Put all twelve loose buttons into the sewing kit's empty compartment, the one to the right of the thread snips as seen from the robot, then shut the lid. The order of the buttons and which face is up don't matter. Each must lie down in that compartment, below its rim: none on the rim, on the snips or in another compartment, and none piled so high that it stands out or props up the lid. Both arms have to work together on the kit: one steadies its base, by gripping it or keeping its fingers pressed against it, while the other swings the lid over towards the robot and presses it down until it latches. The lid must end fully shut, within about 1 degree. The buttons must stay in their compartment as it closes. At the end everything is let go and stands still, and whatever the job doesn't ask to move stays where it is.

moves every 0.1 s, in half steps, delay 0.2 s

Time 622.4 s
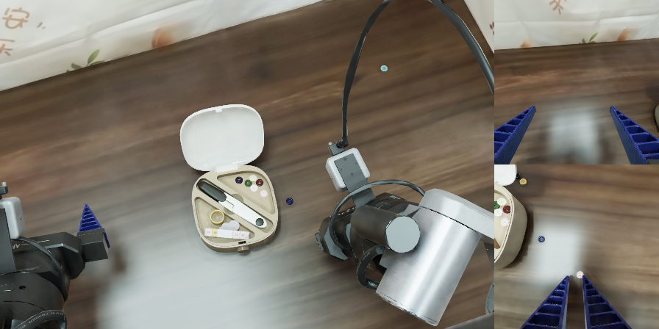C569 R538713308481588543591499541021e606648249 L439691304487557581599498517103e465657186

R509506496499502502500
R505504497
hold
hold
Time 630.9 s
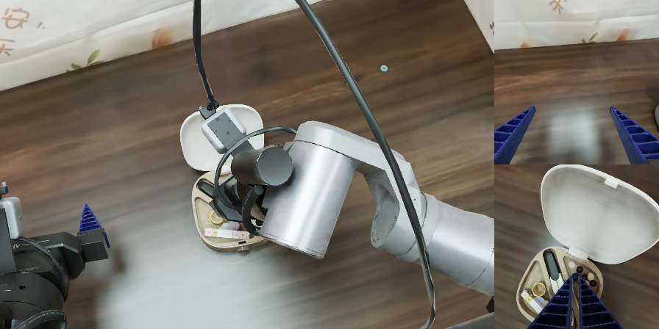C569 R500705319470588537578500563010e579645270 L439691304487557581599498517103e465657186

R519492515502504501507
R536484526502510501500
R550486538502514501500
R555492542501514502500
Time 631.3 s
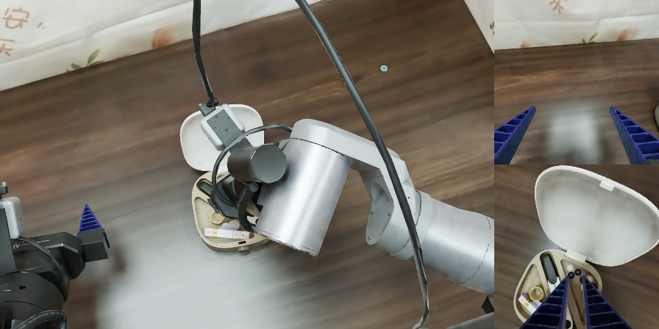C569 R502705321472588538580500560021e578645271 L439691304487557581599498517103e465657186

R554494539499514502500
R553498541500516500500
R554500546502516501500
R556504544502516501500
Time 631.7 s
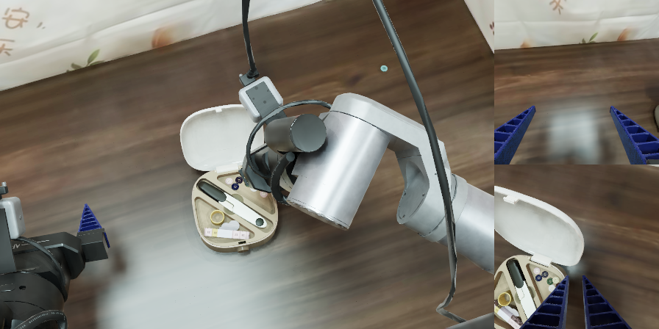C569 R512703329475588541585500552021e585644272 L439691304487557581599498517103e465657186

R555506544502516501500
R554508546501516502500
R554510546501516502500
R554512546500516500500
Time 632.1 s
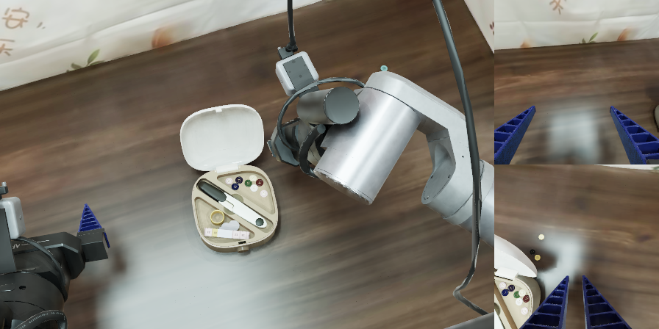C569 R523703338479587545591500542021e589643272 L439691304487557581599498517103e465657186

R554512548500516500500
R551508549502516501500
R552510547502516501500
R553512549502516501500
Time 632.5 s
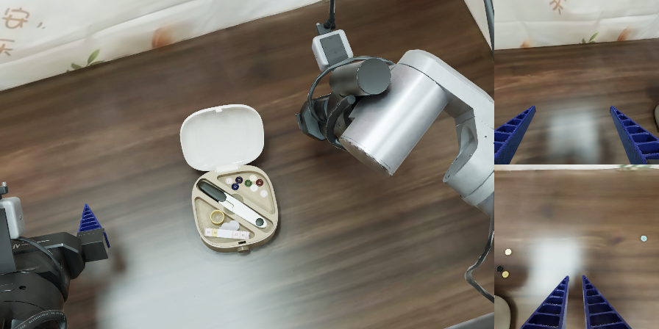C569 R534706348484586548595500532021e591641273 L439691304487557581599498517103e465657186

R554512548502516501500
R552514547502516501500
R548516546502516501500
R545514541502514501500
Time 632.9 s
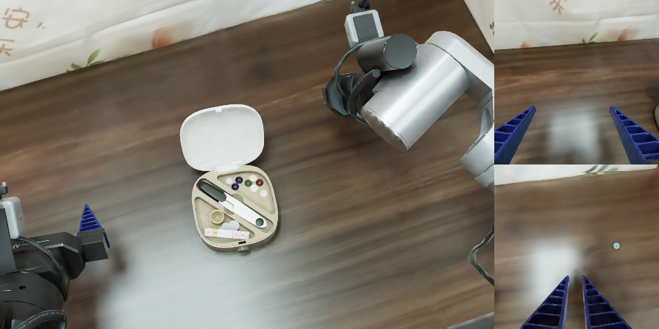C569 R545708357489586551598500521021e592640275 L439691304487557581599498517103e465657186

R532508527500510500500
R525508523500508500500
R521508522502506501500
R518510517502506501500
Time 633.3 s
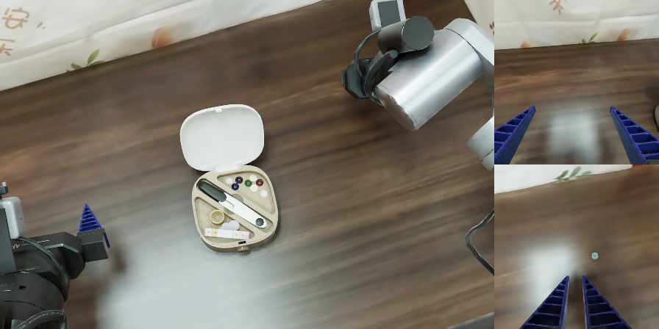C569 R552711364493585552599500512021e591638277 L439691304487557581599498517103e465657186

R515508514
R511504513500504500500
R510504511
R508504510500504500500
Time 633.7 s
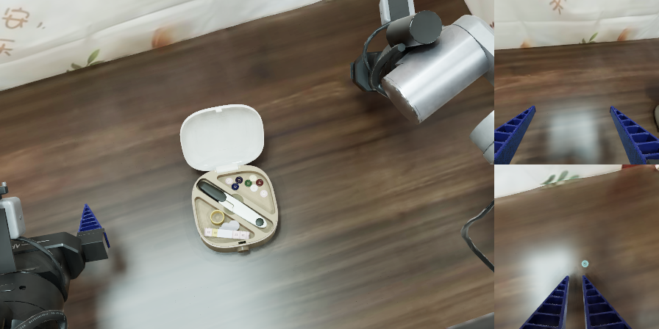C569 R556713368495585553600500509021e590637278 L439691304487557581599498517103e465657186

R510504509
R508502510502504501500
R506502510
R503502505
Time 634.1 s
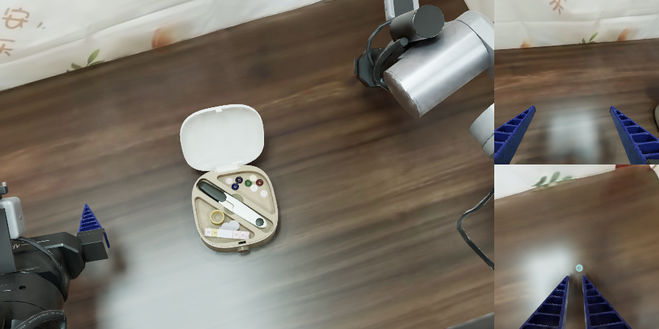C569 R558714370497585553600500506021e589637279 L439691304487557581599498517103e465657186

hold
hold
hold
R500508506
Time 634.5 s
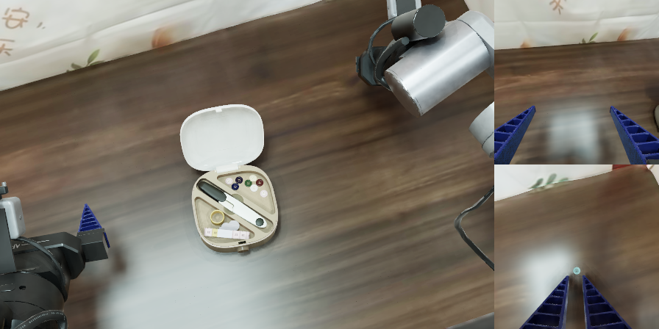C569 R559715370497585553600500505021e588636279 L439691304487557581599498517103e465657186

R501520513
R502518507
R502512501
R500506500500500500485
R498504499500500500485
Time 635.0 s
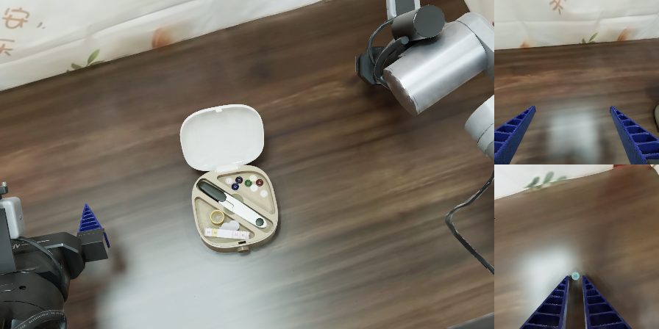C569 R559717372497585553600500505021e587636280 L439691304487557581599498517103e465657186

R498502499500500500494
hold
R484484483498494499500
R469468469498490499500
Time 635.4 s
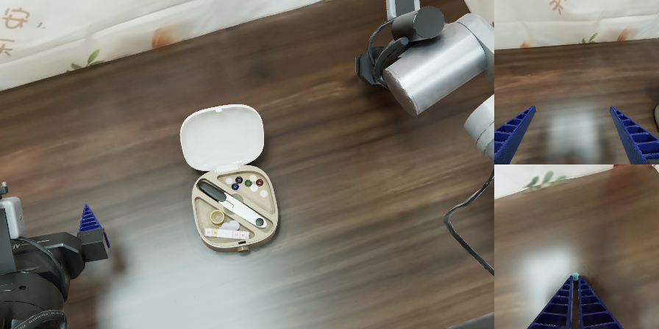C569 R559718372497584553600500505010e587636280 L439691304487557581599498517103e465657186

R478474482500494500500
R493492494
R504500499
hold
